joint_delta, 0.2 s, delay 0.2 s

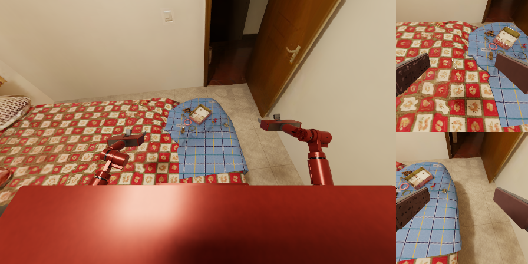R joints 112 -77 -86 -78 17 53 -9, 607 -404 460, 75 1 -67, 1 -100 0, 94. L joints -80 -89 104 -100 17 44 -22, 551 405 409, 74 2 -67, 3 -100 0, 94. Torso joints 366. Base. Camera 113 0 1129, 52 2 -85, 0 -100 -2

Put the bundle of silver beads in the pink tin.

R500500500501500500499500 T472
